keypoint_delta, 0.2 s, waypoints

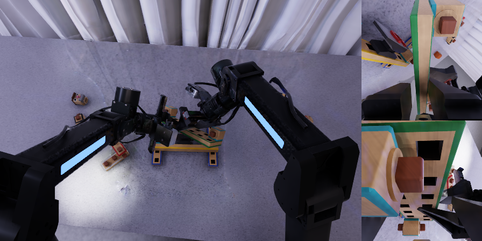R 11 571 241, -65 74 -19, -67 -67 -32, 83. L -14 584 249, 85 52 12, 27 -61 75, 16. Camera 709, -2 91 42, 100 2 0

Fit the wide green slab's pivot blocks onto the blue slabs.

R502501501505504503498500500 L500497500500504484508485508
